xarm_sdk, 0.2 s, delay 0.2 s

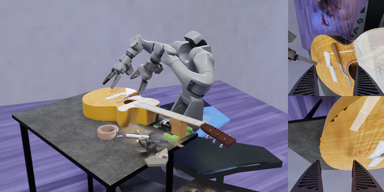R 492 -247 133, 68 20 -70, -28 96 0, 99. L 370 -17 182, 32 -53 -78, -8 81 -59, 119. Camera 942 1755 796, -31 -89 -34, -94 33 0
right.set_servo_cartesian([491.9, -247.3, 133.4, -179.9, 45.2, -163.6])
right.set_gripper_position(698)
left.set_servo_cartesian([370.0, -17.4, 182.4, -143.2, 12.4, -164.9])
left.set_gripper_position(842)

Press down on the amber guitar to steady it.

right.set_servo_cartesian([489.0, -246.8, 121.1, -179.7, 45.3, -163.6])
right.set_gripper_position(161)
left.set_servo_cartesian([372.8, -33.7, 176.2, -154.5, 12.7, -160.9])
left.set_gripper_position(650)
